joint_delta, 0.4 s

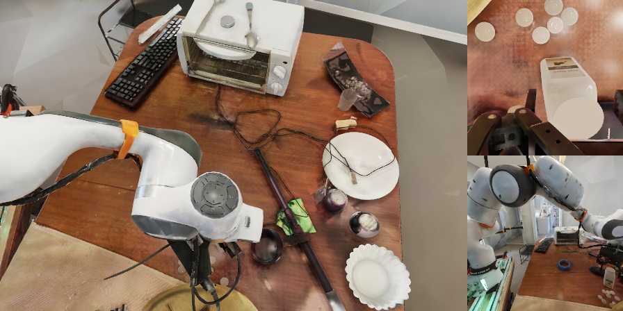R joints -32 47 20 -83 -15 126 -41, 684 -204 82, -3 3 -100, -52 85 4, 71. Camera 711 -364 836, 3 45 -89, 100 -7 0

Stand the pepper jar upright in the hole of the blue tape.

R508495489486488525517501
